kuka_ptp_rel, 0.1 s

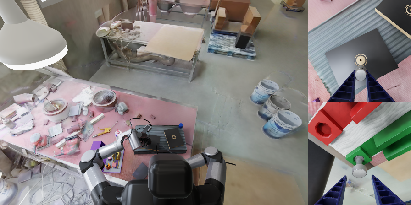R joints -68 -42 88 -131 -75 88 -16, 91 -142 67, -26 -17 -95, 53 -85 0, 45. L joints -61 51 -47 -111 55 74 56, 456 66 191, 45 -31 -84, -57 -82 0, 19. Camera -73 43 1234, 66 -3 -75, -2 -100 2

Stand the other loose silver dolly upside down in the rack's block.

R: PTP_REL {A1 -1.14, A2 -0.46, A3 -1.42, A4 -1.31, A5 -2.27, A6 0.93, A7 0.78}
R: GRIP(45.9)
L: PTP_REL {A1 1.30, A2 0.67, A3 1.75, A4 0.64, A5 3.31, A6 -2.68, A7 1.28}
L: GRIP(4.8)
